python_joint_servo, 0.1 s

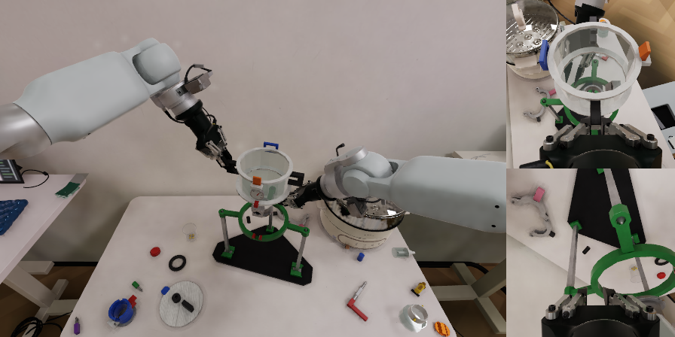R joints 47 44 -96 94 -84 25 6, 600 -87 280, 43 52 -74, -76 65 1, 24. L joints -44 -64 73 -56 -46 13 87, 580 60 427, -13 -48 -87, -97 25 0, 14. Camera 100 -9 833, 76 2 -65, 2 -100 -1
right.servo_j([0.824, 0.773, -1.673, 1.648, -1.465, 0.439, 0.113])
right.gripper.move(0.024)
left.servo_j([-0.773, -1.113, 1.270, -0.970, -0.806, 0.223, 1.514])
left.gripper.move(0.014)

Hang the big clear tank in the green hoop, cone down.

right.gripper.move(0.025)
left.servo_j([-0.768, -1.110, 1.294, -0.977, -0.821, 0.212, 1.490])
left.gripper.move(0.000)
